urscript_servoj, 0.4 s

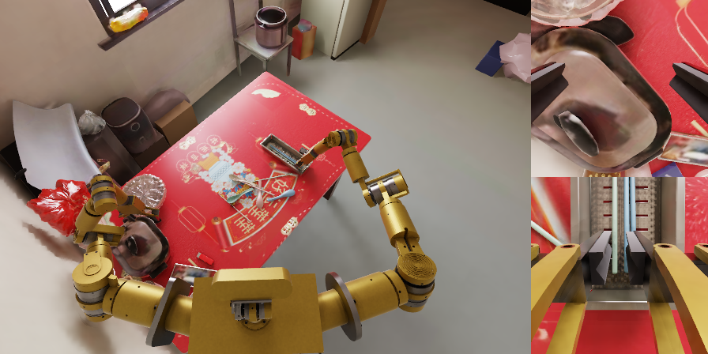R joints -27 70 64 -38 43 78 -34, 673 -211 31, 26 28 -92, 74 -67 0, 15. L joints 33 48 -64 -115 -77 136 -68, 353 491 124, 3 0 -100, 0 -100 0, 91. Camera -86 -33 1300, 48 0 -88, -3 -100 -1
servoj([-0.4793, 1.2185, 1.1257, -0.6695, 0.7564, 1.3618, -0.5942]) # right
rq_move(214) # right
servoj([0.5773, 0.8447, -1.1139, -2.0088, -1.3506, 2.3653, -1.1935]) # left
rq_move(0) # left

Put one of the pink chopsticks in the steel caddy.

servoj([-0.4556, 1.2094, 1.1228, -0.7093, 0.7587, 1.4170, -0.5661]) # right
rq_move(211) # right
